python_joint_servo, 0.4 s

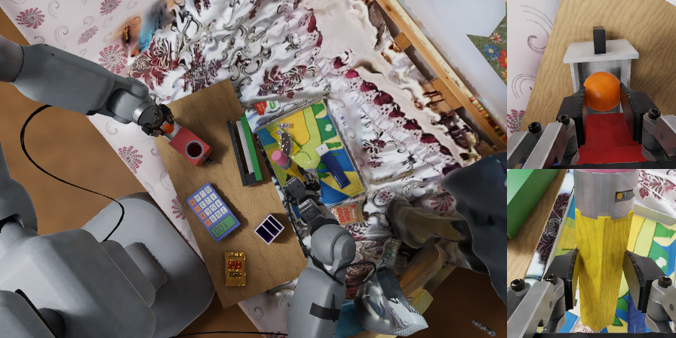R joints -11 45 -30 86 14 -18 -55, 547 -69 194, 23 60 -77, 97 -3 26, 36. L joints 112 47 -41 -117 112 -24 -18, 342 260 170, 3 -14 -99, 98 21 0, 27. Camera 438 -45 1390, 2 5 -100, 78 -63 -1
right.servo_j([-0.187, 0.785, -0.532, 1.498, 0.236, -0.308, -0.952])
right.gripper.move(0.036)
left.servo_j([1.952, 0.813, -0.717, -2.049, 1.963, -0.426, -0.307])
left.gripper.move(0.027)

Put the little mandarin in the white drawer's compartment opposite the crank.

right.gripper.move(0.000)
left.servo_j([2.018, 0.820, -0.736, -2.024, 1.962, -0.416, -0.273])
left.gripper.move(0.020)
